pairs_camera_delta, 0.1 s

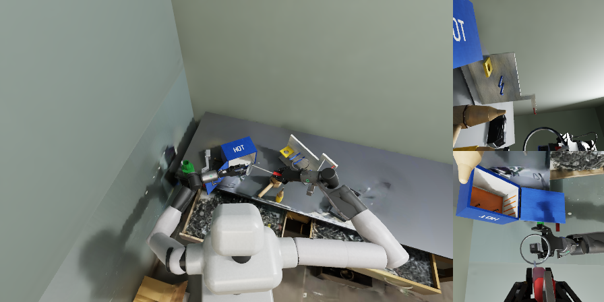R 240 113 1161, -76 -2 65, -44 75 -49, 18. L 83 94 1257, 97 -22 15, 3 -49 -87, 57. Camera 1340, -2 -56 -83

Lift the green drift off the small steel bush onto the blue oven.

R: position x=+0 y=+0 z=+0 rotation rx=+0.0 ry=-0.1 rz=-0.1 grip=-18 | L: position x=-3 y=-3 z=-4 rotation rx=+0.3 ry=-0.1 rz=+0.1 grip=+1
